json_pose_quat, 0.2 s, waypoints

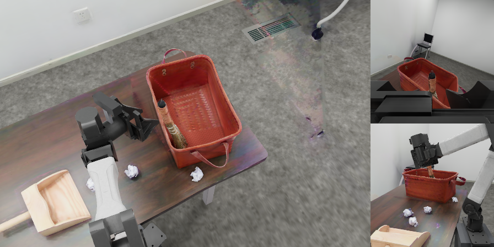R 208 -277 246, -4 -99 -13, -96 0 27, 73. Camera -246 45 1149, 34 -37 -86, -73 -68 0
{"arm": {"position": [0.208, -0.277, 0.246], "rotation": [0.534, 0.589, -0.466, 0.389], "gripper": 0.073}}

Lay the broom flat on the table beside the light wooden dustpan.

{"arm": {"position": [0.202, -0.281, 0.240], "rotation": [0.555, 0.570, -0.475, 0.377]}}
